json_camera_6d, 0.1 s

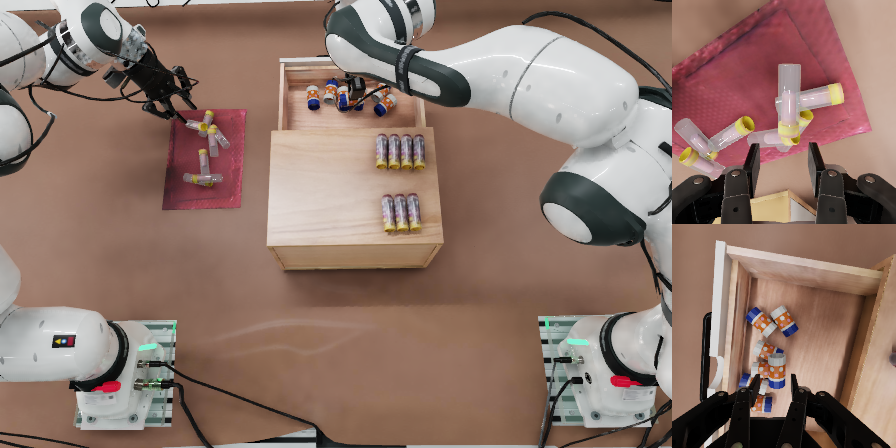R 34 -301 985, -1 33 95, 15 93 -32, 45. L -370 -276 1107, 41 49 77, 49 -83 27, 41. Camera 1046, -3 -32 -95
{"right": {"position": [0.034, -0.301, 0.985], "rotation": [0.988, -0.142, 0.054, 0.151, 0.935, -0.321], "gripper": 0.045}, "left": {"position": [-0.370, -0.276, 1.107], "rotation": [-0.772, -0.266, 0.577, 0.487, -0.831, 0.269], "gripper": 0.041}}

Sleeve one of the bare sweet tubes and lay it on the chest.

{"right": {"position": [0.033, -0.298, 0.996], "rotation": [0.990, -0.133, 0.051, 0.143, 0.936, -0.321], "gripper": 0.045}, "left": {"position": [-0.365, -0.270, 1.115], "rotation": [-0.771, -0.267, 0.578, 0.489, -0.830, 0.269], "gripper": 0.036}}
